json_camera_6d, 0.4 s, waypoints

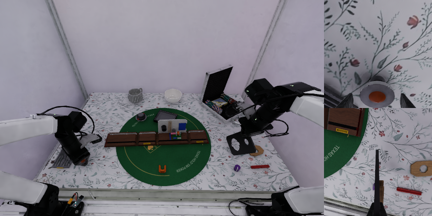R 327 104 610, -8 59 81, 96 -16 22, 6. L -362 234 686, 1 76 66, 76 42 -49, 56. Camera 655, 0 -76 -65
{"right": {"position": [0.327, 0.104, 0.610], "rotation": [-0.258, -0.794, 0.551, 0.963, -0.162, 0.217], "gripper": 0.006}, "left": {"position": [-0.362, 0.234, 0.686], "rotation": [0.648, -0.502, 0.572, 0.761, 0.420, -0.493], "gripper": 0.056}}

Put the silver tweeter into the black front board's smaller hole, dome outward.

{"right": {"position": [0.327, 0.104, 0.609], "rotation": [-0.258, -0.794, 0.550, 0.963, -0.162, 0.217], "gripper": 0.000}, "left": {"position": [-0.362, 0.236, 0.688], "rotation": [0.655, -0.493, 0.573, 0.756, 0.422, -0.501], "gripper": 0.056}}
